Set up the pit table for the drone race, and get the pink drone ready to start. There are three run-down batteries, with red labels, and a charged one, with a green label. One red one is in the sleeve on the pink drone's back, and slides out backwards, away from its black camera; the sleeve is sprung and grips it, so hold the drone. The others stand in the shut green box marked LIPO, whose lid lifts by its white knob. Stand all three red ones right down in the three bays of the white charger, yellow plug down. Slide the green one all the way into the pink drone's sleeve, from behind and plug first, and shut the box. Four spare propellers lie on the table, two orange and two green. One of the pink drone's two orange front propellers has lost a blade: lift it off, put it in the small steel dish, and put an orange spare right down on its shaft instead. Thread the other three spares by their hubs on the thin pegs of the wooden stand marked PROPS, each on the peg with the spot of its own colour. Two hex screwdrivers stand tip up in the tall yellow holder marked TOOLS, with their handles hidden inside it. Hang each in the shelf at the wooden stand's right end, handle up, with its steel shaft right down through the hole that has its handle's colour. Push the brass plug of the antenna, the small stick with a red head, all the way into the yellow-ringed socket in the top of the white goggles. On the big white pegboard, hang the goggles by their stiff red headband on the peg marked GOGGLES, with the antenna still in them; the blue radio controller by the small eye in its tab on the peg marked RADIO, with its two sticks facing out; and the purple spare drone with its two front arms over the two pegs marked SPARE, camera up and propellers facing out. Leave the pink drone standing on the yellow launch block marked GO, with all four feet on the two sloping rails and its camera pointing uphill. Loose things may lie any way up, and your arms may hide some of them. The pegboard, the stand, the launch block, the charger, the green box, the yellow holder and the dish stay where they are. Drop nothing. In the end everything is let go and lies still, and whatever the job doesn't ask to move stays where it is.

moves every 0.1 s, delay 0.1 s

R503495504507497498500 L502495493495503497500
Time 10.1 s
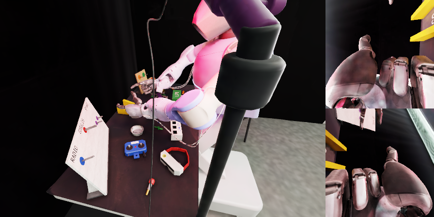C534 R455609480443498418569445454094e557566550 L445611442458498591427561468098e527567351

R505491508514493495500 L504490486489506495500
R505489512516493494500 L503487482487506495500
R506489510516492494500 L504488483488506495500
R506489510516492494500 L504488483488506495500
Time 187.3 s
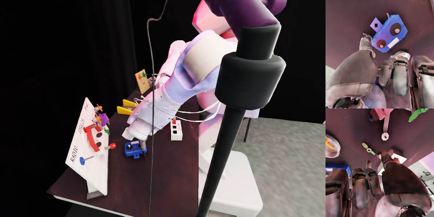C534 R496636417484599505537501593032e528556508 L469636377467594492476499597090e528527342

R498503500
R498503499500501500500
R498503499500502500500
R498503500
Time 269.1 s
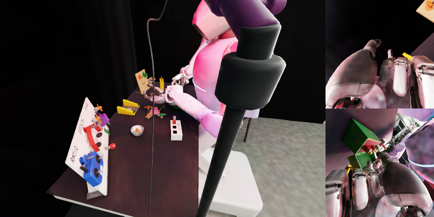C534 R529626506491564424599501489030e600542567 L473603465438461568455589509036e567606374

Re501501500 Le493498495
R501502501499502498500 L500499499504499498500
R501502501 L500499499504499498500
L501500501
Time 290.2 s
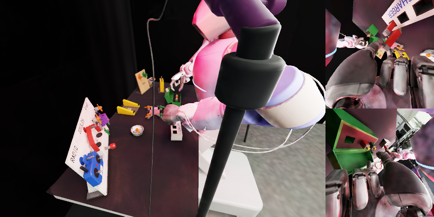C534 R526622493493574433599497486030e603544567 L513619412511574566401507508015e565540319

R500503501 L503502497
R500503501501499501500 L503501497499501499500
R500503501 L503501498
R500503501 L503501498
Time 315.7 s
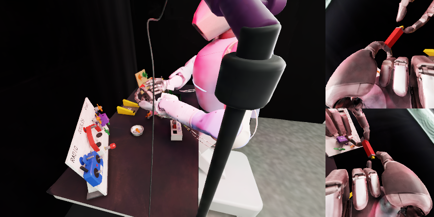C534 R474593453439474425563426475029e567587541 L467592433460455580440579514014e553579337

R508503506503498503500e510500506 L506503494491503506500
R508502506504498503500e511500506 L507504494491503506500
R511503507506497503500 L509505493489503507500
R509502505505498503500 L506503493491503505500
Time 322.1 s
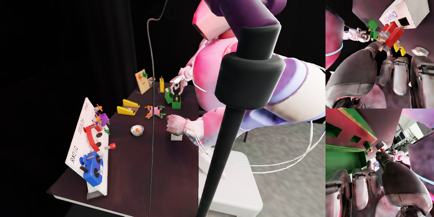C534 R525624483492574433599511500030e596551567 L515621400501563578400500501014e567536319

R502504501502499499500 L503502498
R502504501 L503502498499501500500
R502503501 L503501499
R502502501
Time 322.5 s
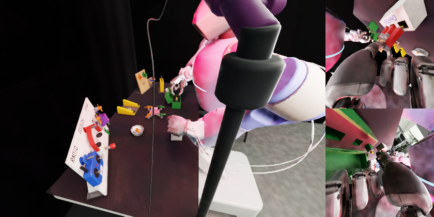C534 R526626483494575434600510501030e597551567 L517621399502564577400500502014e567535319

R500501500
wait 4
L500500500499499499500
L499500500497498498500
L500502500
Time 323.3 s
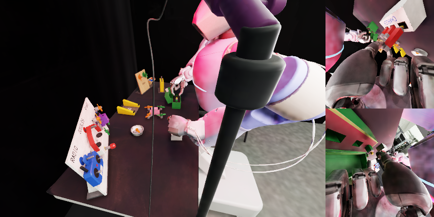C534 R526626483494575434600510501030e596551567 L517621399502565576400502500014e567535319

L500503500
L500503500
L500503500
L500504500
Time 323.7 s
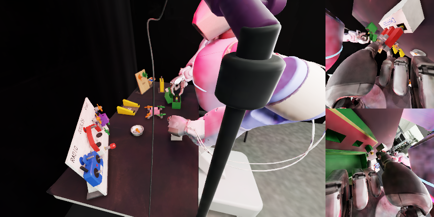C534 R526626483494575434600510501030e596551567 L517623399502566576400502500014e567535319

L500504500
L500504500
L500504501
L500503501
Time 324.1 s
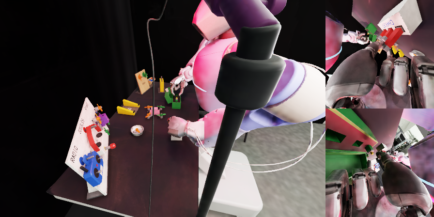C534 R526626483494575434600510501030e596551567 L517624399501565576400502500014e567537319

L499504500
L500503500
L500503499
L500504499
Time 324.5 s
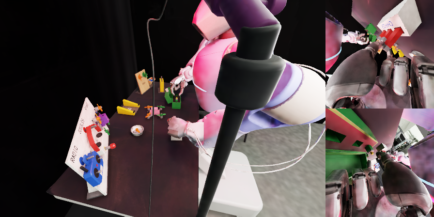C534 R526626483494575434600510501030e596551567 L516626399501565576400502500014e567538319

L500504500
L500504500
L500503500
L500503500
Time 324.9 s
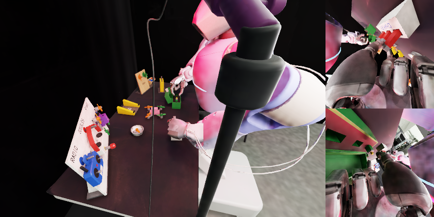C534 R526626483494575434600510501030e596551567 L516627399501565576400502500014e566540319

L500504500
L500504500
L500504500
L500502500
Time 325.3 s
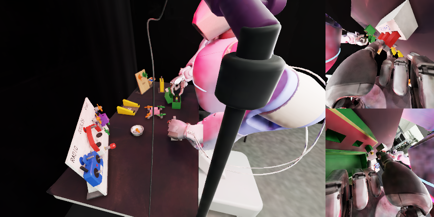C534 R526626483494575434600510501030e596551567 L516628399501566576400502500014e566541319

L500502500
L500504500
L500504500
L500504500
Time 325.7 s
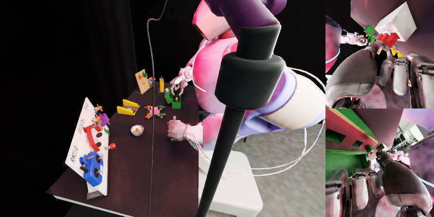C534 R526626483494575434600510501030e596551567 L516630399501566576400502500014e566542320

L500503500
hold
hold
hold
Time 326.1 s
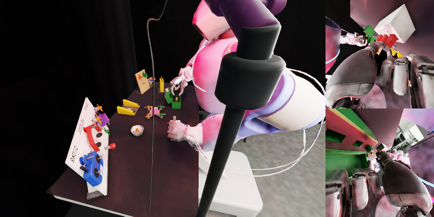C534 R526626483494575434600510501030e596551567 L516630399502566576400502500014e566543320

hold
L500500500500500499507
L500499500500500499507
L500500500500500500516
L500500500500500500513
L500500500500500500507
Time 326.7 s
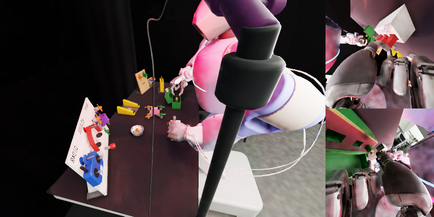C534 R526626483494575434600510501030e596552567 L516630399502566576400502500027e566542320

hold
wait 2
R500505498501499499500
R500511495501498499500
R501513494500497500500
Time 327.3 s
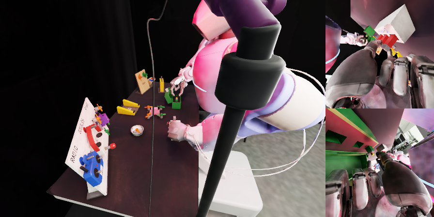C534 R526628482495576435600509503030e595553566 L516630399502566576400502500027e566542320

R501508496
R500507495
R499510494
R500507496
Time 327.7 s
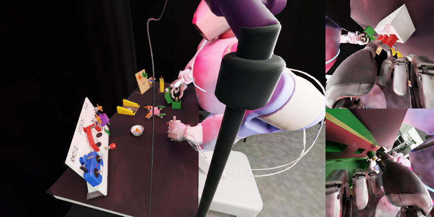C534 R526632480496576435599509504030e593556566 L516630399502566576400502500027e566542320

R500504498
R500503499
R500501499500500500488
R500500500500500500488
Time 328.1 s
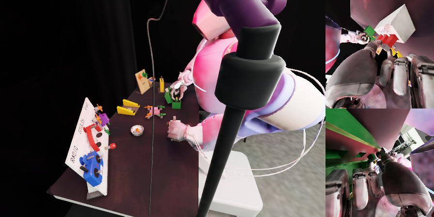C534 R526634480496576435599509504022e591557565 L516630399502566576400502500027e566542320

R500500500500500500495
hold
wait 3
R500500500500500500489
R500500500500500500489
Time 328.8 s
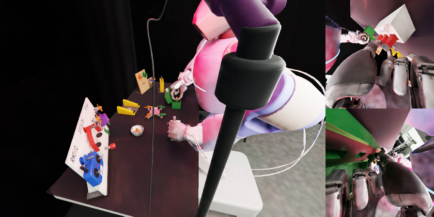C534 R526634480496576435599509504014e592557566 L516630399502566576400502500027e566542320

hold
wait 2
R500491500
R500482500
R499479500
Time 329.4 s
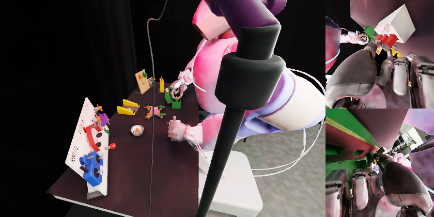C534 R526630480496576435599509505013e593555566 L516630399502566576400502500027e566542320

R499479500
R500476501
R500473501
R500484501
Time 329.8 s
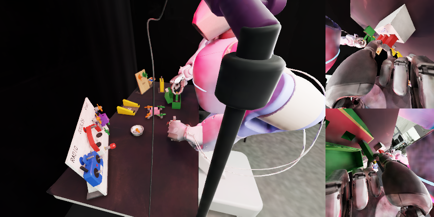C534 R526619480496576435599509505013e596551567 L516630399502566576400502500027e566542320

R500496500
hold
hold
R494491499497502498500 L499487494
R488483499494505496500 L499475487501499499500
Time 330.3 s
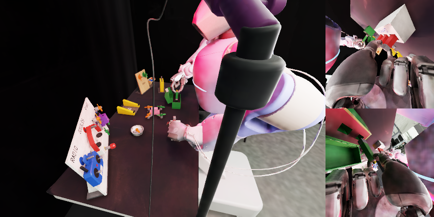C534 R524616479496574432600507502013e597549567 L516627397502565576400503500027e566540319

R483475498492507495500 L490467503507495496500
R479469497490508494500 L482463522512492493500
R478470497489509494500 L480466530513492491500
R478474497489509493500 L481472531513492491500
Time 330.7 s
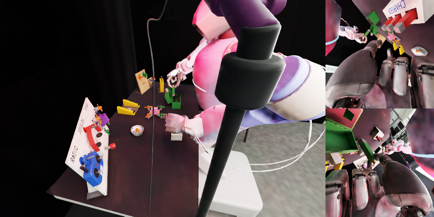C534 R515604478493563422599497488013e596549567 L509612406499552586402515490027e567536319

R484484498492506495500 L487482524510494494500
R490492499495504497500 L492491514506497496500
R491495500496504497500 L493494511505497496500
R490494500496504497500 L493494511506497496500
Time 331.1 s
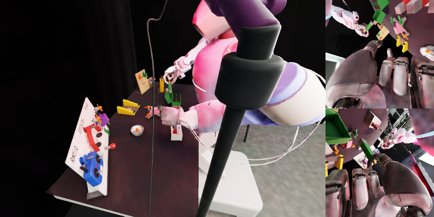C534 R511600478492557418598490483013e595549567 L505608412497544590403522486027e566539319

R490494499495503498500 L493494511506498496500
R494496499497502499500 L496496508504499498500
R493497500497503498500 L495497508504498497500
R490497500495504497500 L493497510505497496500
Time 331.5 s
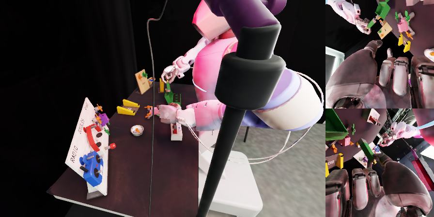C534 R508598477490553416597486480013e593550567 L503606416496537593405528485027e564543320

R490497499494504497500 L493497512506497496500
R490497499495504497500 L493497512507497495500
R493498500497503498500 L495497508505498497500
R492498500496503498500 L495498508504499497500
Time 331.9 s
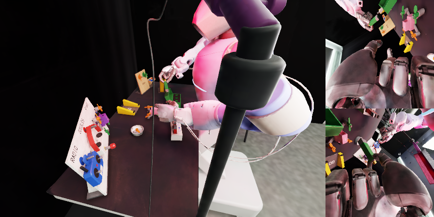C534 R504597477488548413595480476013e591552566 L500605420494529595408535484027e563548321

R490498500494504497500 L492499510506498495500
R490499499494504496500 L492499512507497495500
R489499499495504496500 L492498512507497495500
R492499500496503498500 L494499508505498496500
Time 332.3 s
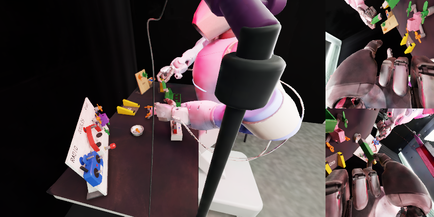C534 R500597477485541410592472472013e589553566 L497605424492521597411543484027e561553322

R492499500496503498500 L495499508505499496500
R490500500495503497500 L493500511507498495500
R490500500494504496500 L492500512507497495500
R491500499495504496500 L493499511507498496500
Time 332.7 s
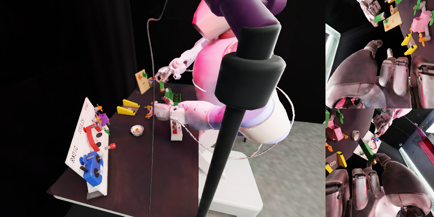C534 R496597477482534408589465470013e586555565 L493605429490512599415551485027e559559325

R490500499495504497500 L493499511507498495500
R489500500494504497500 L493499512507498495500
R489500500494504496500 L492500512507498495500
R490499500495504497500 L493500511507498495500
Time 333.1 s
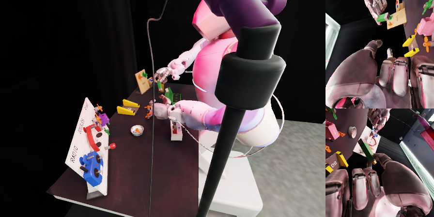C534 R491597477479528406585458468013e583558564 L490605433487502599420559488027e557565328

R490500500495504497500 L493499511507498495500
R490500500494504496500 L493499512508498495500
R490499499494504496500 L493500512508498494500
R490500499495503497500 L493500511507498495500
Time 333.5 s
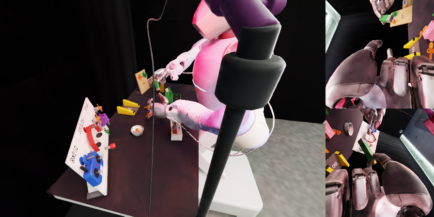C534 R487597476475521406581451467013e581560563 L487605438483492598425566492027e555571331

R490500500494504496500 L493500512507498495500
R490500500493504496500 L493499512508498494500
R489500500494504496500 L493499512509498494500e493511510
R490500499495504496500 L494499511508498495500
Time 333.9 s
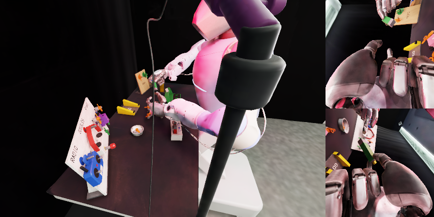C534 R483597476471515405576444468013e579562562 L484605442479484597431572497027e554576335

R491500500495503496500 L494499511507499496500
R491500500494503496500 L495499511507499496500
R492500499495503497500 L495499510507499495500
R493500499496503497500 L496500508506499496500
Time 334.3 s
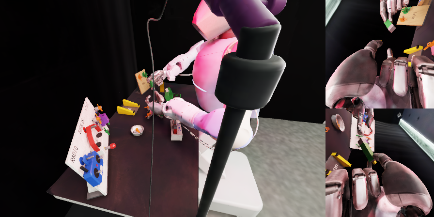C534 R479597476467509406571436469013e577564561 L481605447476475594436577504027e552580339

R494500500496502498500 L497500507505499497500
R495500501496502498500 L497499507505500497500
R495500500496502498500 L497499506505500497500
R495500500497502498500 L497500506504499497500
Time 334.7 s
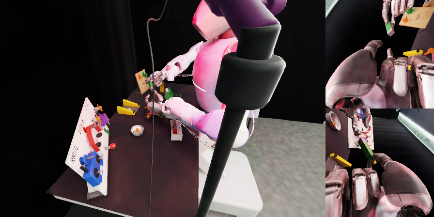C534 R477597476465504407568432471013e576565560 L480605449474470592440579509027e552583342

R496500500497501498500 L497500505504499497500
R496500500498501498500 L498499504504500498500
R497500499498501498500 L498499504503500498500
R496500500498502499500 L498500504503500498500
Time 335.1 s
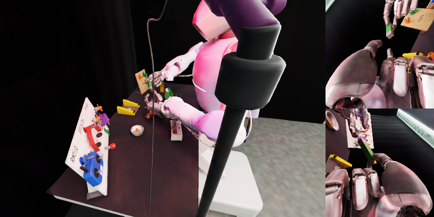C534 R476597476464502407566430473013e575566559 L479604451472466590442581513027e552585344

R496500501498502499500 L498500504503500498500
R497500501498501499500 L498500504
R498500500 L499500503502500499500
R498500499498501499500 L499499503502500499500
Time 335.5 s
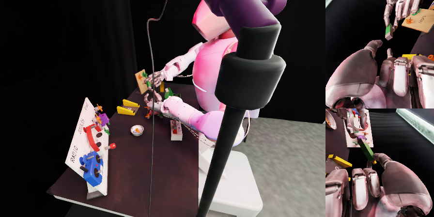C534 R475597476462500408564428473013e574566559 L478605452472464589444582515027e552587346

R497500500498501498500 L499500503502499498500
R497500501498501498500 L498500503503499498500
R497499500 L498500503503500499500
R497500499498501499500 L498499504503500499500
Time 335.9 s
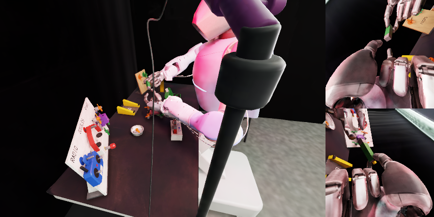C534 R474597476461499408562426474013e574567559 L477605453470462587446582518027e551588347

R497500500498501499500 L498499504503500498500
R497500501498501499500 L499499503503500498500
hold
hold
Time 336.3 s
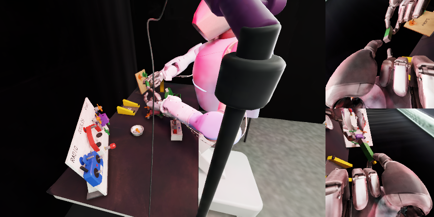C534 R472597476460497409561424475013e573567558 L477605455469459586448583521027e551589348

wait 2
L499499504499499501500
L499498507499498502500
L499497507500498502500
L498497506500498502500
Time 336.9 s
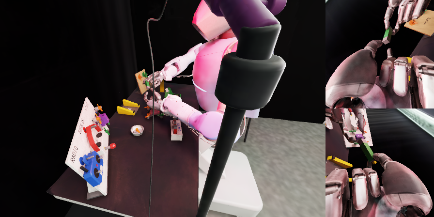C534 R472597476460497409561424475013e573567558 L477604457468459586446582519028e551590350

L499498505
L499498504
L499498504499499501500
L499498504
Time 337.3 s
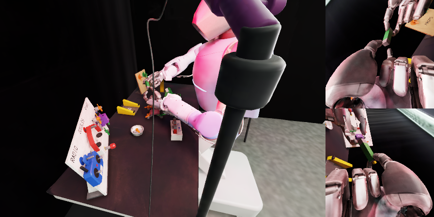C534 R472597476460497409561424475013e573567558 L476603458467459585444581517028e550591352

L499498504
L499498504500499501500
L499499504
L499499502
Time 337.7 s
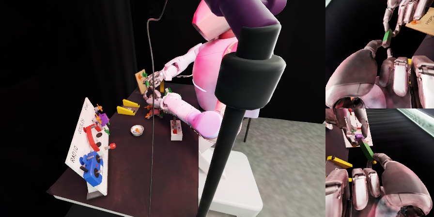C534 R472597476460497409561424475013e573567558 L476603460467459585443581517028e550591353

L499499502
L499499503
L499498504
L499498504
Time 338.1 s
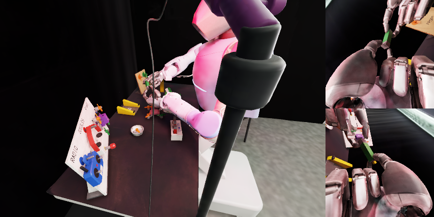C534 R472597476460497409561424475012e573567558 L475602461467459585443581517028e549592354

L499499504
L499499503
L499499502
L499499503
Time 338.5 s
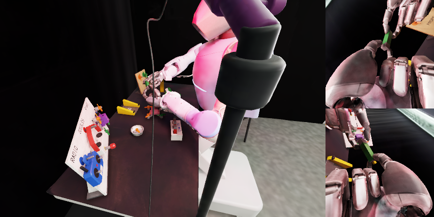C534 R472597476460497409561424475012e573567558 L475601462467459585443581517028e549592355

L500499502500500500490
L500500501500500500490
L500500500500500500495
hold
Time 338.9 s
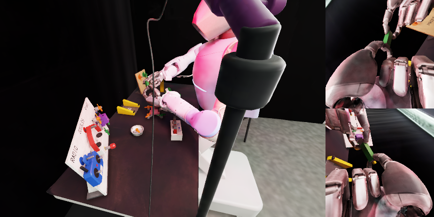C534 R472597476460497409561424475012e573568558 L475601463467459585443581517020e548592355

hold
hold
L500500500500500501490
L500500500500500501490
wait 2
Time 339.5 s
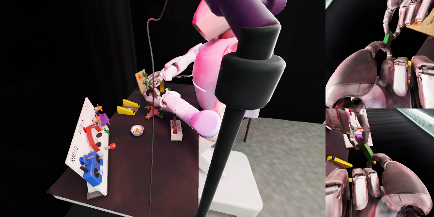C534 R472597476460497409561424476012e573568558 L475601463467459585443580517015e548592356

hold
L500500500500500500504
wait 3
R500500500500500500510
R500500500500500500510
R500500500500500500518
R500500500500500500514
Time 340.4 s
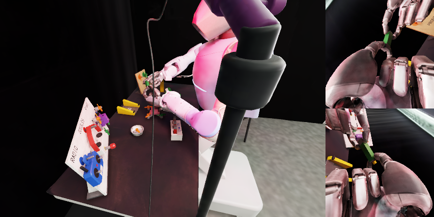C534 R472597476460497409561424476026e573568558 L475601463467459585443580517015e548592356

R500500500500500500507
hold
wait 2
R503500505
R506501511
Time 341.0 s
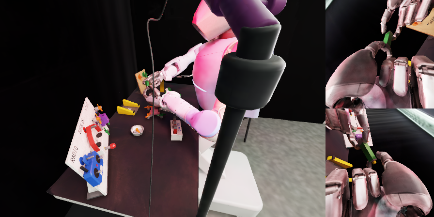C534 R473597477460497409561424475029e575567559 L475601463467459585443580517015e548592356

R507501513501499501500
R506501512
R505501509
R506503504504493505500
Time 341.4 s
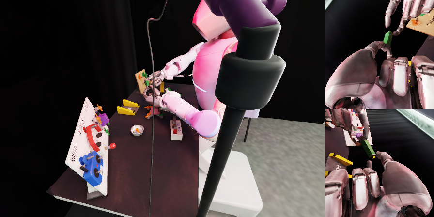C534 R476597482462498407563427476029e577565560 L475601463467459585443580517015e548592355

R507505500508487509500
R506506497509486509500 L500499496
R505506493508486509500 L500498492
R505506492508486510505 L500498490
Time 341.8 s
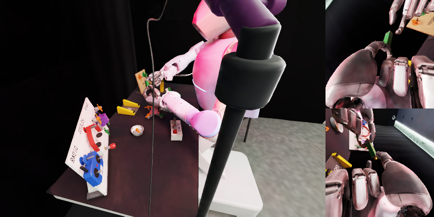C534 R478599480480505402576438481029e576564560 L475601461467459585443580517015e549592354

R505506492508487510505 L500497490
R504506492508487510500 L500497489
R504506492508487511500 L500498489
R504505492508488512500 L500498490
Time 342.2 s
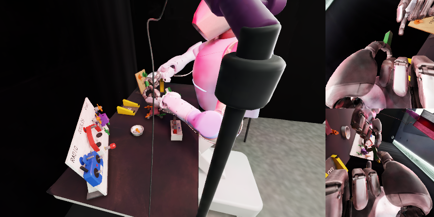C534 R480602477499517402589455491033e571565558 L475599456467459585443580517015e550589350

R504505492509488512500 L500497490
R504505492509489512505 L500497490
R504506492508489513505 L500498490
R505506492508489513500 L500498490
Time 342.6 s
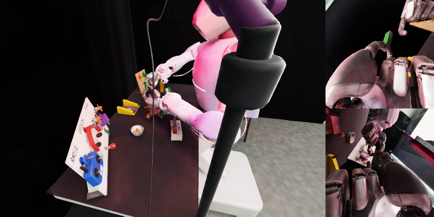C534 R482605474511531406597474503037e567565556 L475598452467459585443580517015e551587347

R505505492508490513500 L500498490
R504505493508490513500 L500498490
R503506493508490514500 L500499490
R503505493508491514500 L500499489
